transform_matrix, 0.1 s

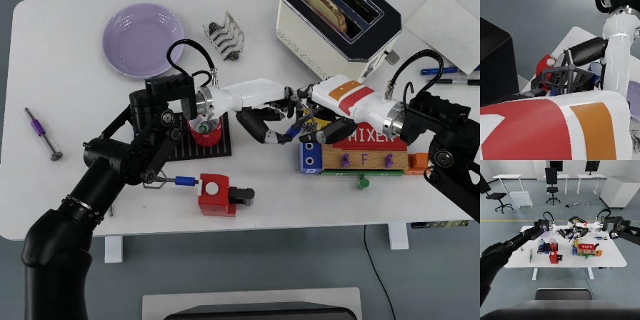R 432 -68 300, -23 76 -61, 86 45 23, 35, tips -51 104 196, -57 159 213, -55 106 159, -75 108 152, -96 111 146. L 425 -66 280, -64 -76 -15, 77 -63 -12, 14, tips 35 118 187, 39 166 195, 42 129 142, 58 138 132, 77 146 123. Camera 166 35 1075, 26 -1 -97, -3 -100 0
right matrix: -0.450 0.863 -0.230 0.432 0.469 0.448 0.761 -0.068 0.760 0.235 -0.606 0.300; gripper: 0.035; thumb: -0.051 0.104 0.196; index: -0.057 0.159 0.213; middle: -0.055 0.106 0.159; ring: -0.075 0.108 0.152; little: -0.096 0.111 0.146
left matrix: 0.009 0.771 -0.637 0.425 0.192 -0.627 -0.755 -0.066 -0.981 -0.115 -0.153 0.280; gripper: 0.014; thumb: 0.035 0.118 0.187; index: 0.039 0.166 0.195; middle: 0.042 0.129 0.142; ring: 0.058 0.138 0.132; little: 0.077 0.146 0.123

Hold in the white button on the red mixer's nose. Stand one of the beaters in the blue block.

right matrix: -0.452 0.861 -0.235 0.428 0.468 0.453 0.759 -0.063 0.760 0.232 -0.607 0.294; gripper: 0.037; thumb: -0.051 0.105 0.196
left matrix: 0.010 0.770 -0.638 0.425 0.191 -0.628 -0.755 -0.066 -0.982 -0.114 -0.153 0.280; gripper: 0.000; thumb: 0.035 0.117 0.187
